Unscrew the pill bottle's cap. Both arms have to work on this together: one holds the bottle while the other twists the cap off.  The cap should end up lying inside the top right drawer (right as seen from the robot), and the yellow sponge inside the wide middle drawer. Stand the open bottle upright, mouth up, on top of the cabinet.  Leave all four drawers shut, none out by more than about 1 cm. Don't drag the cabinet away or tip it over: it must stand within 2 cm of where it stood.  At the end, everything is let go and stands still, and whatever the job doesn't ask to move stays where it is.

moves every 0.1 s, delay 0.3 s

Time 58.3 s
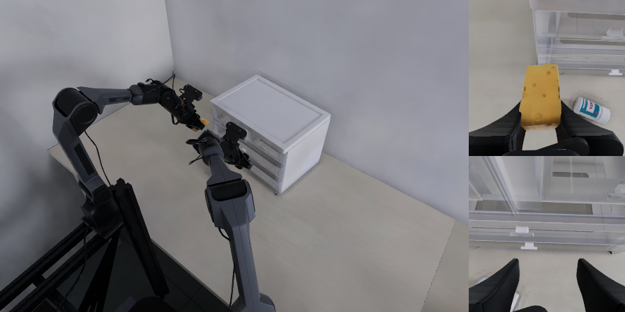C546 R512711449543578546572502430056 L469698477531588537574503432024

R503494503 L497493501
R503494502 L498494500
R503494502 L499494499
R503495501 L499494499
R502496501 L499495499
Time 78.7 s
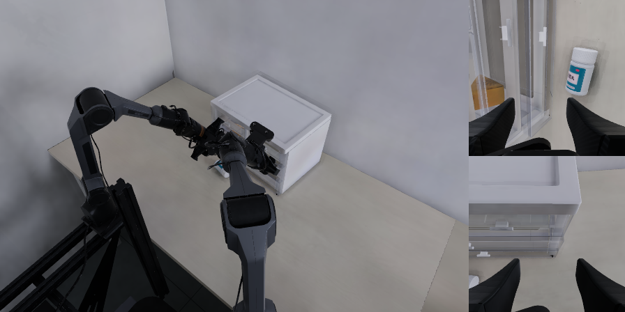C546 R534689425547576545569501427055 L491714464537585539437553444052

R501501498 L497507494498501508500
R501501498 L497505498499500505500
L498504498499500503500
L498504498499500503500
L498504498499500503500
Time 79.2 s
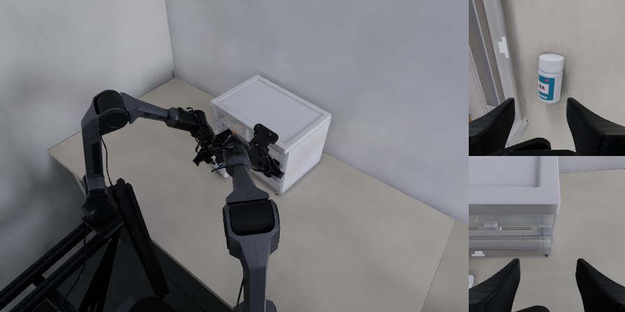C546 R535688423546576546569501428055 L490718459522592534427538443052

L498503499
L499502499
hold
hold
hold
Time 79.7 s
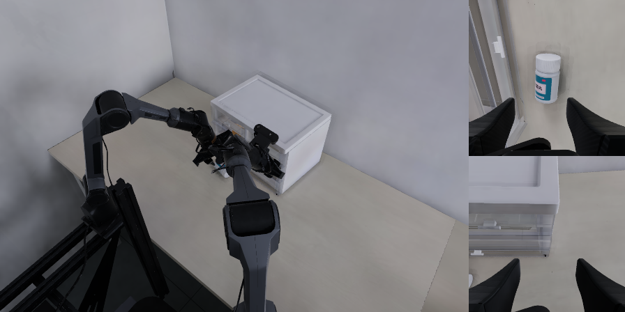C546 R536688423546576546570501428055 L490719459520592533427536442052

hold
L501508502
L501517503499501501500
L503529506499501502500
L505536508
L507536510
L508532512
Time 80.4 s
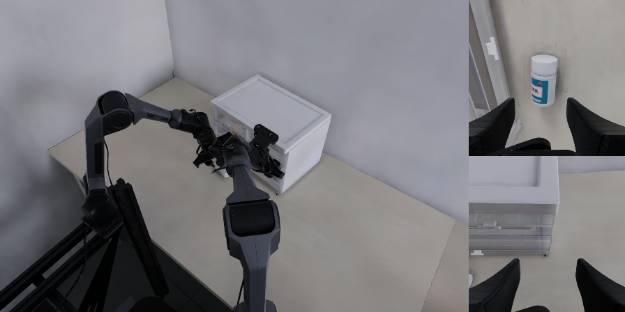C546 R536688423546576546570501428055 L490722458518593532425534443052

L506523511
L505515510
L504506508
L503501507
L503498506501500498463
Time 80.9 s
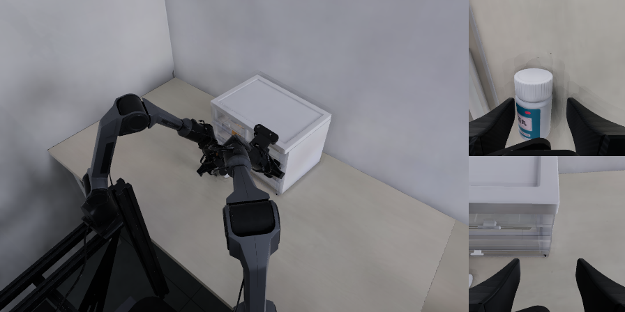C546 R536688423546576546570501428055 L491736460516594530424531443052

L502498505501500499463
L502499505501500499477
L501499504501500499480
L501499503501500499480
L501499503501500499480
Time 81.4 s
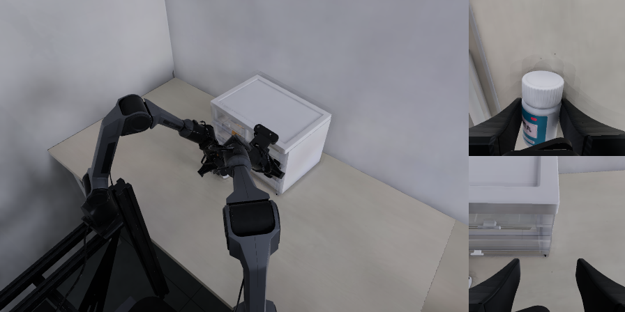C546 R536688423546576546570501428055 L492737461517594530424532443036

L500493500
L498487497
L496473495500499497490
L493461493501499495490
L494456498502497486490
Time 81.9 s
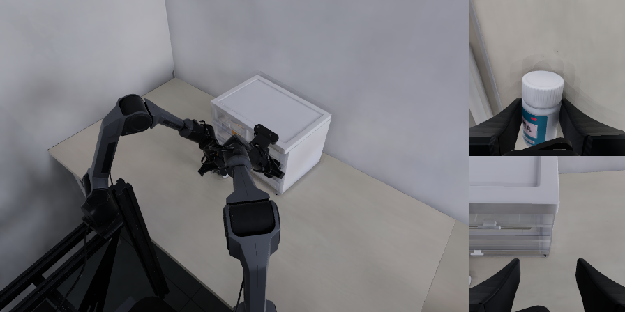C546 R536688423546576546570501428055 L492737462517593531424533443036

L496456504504495478490
R495502508 L498454509505493469490
R490504516 L501450512506493462490
R479509534 L500444510506494459490
R469515546 L499440507506495458490
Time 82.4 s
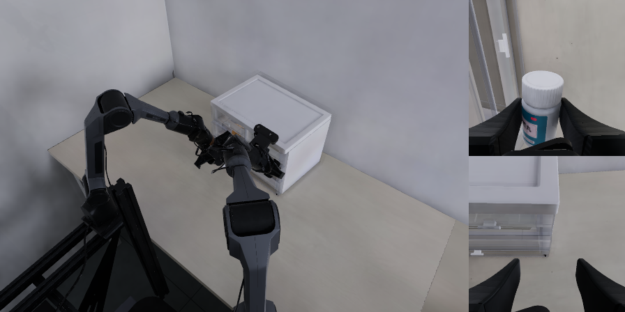C546 R536688423546576546570501428055 L492722462532588536433547443036

R469516541 L498435503505497458490
R475516530498502500500 L499433500504500458490
R486509515 L498431493501504458490
R493505506 L497431486500507459490
R496503500 L494433476497511461490
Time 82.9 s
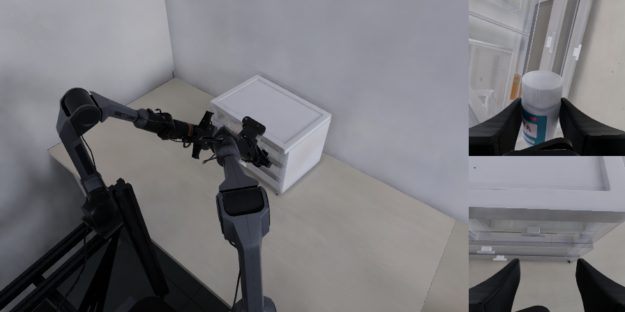C546 R527693437546575548572501430055 L491701467569556546473578444036

R497502499 L491436469496514463490
R497502500 L490449470496513471490
R497502500 L491462473496511478490
R497503499 L494479483497507487490
R498502499 L496489490498504493490
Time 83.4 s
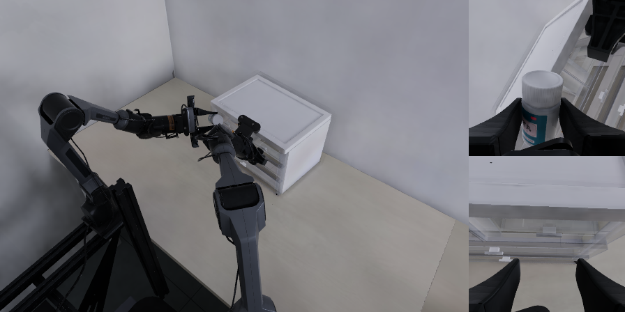C546 R525694440547575547571500429055 L491676462592514538511582443036

R498501500 L497495495499502497490
L498497497
L498498497
L499497497
L499497497
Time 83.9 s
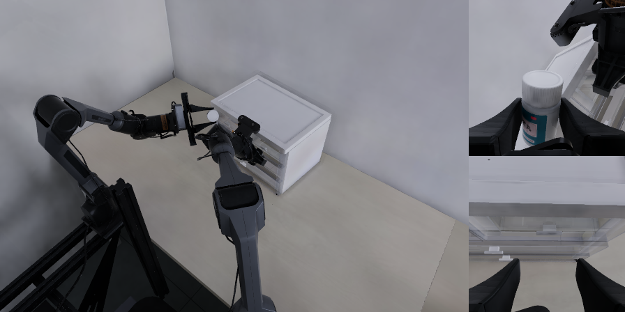C546 R525694440547576545570500428055 L490669457595501530518578440036

L499498498
hold
hold
hold
hold
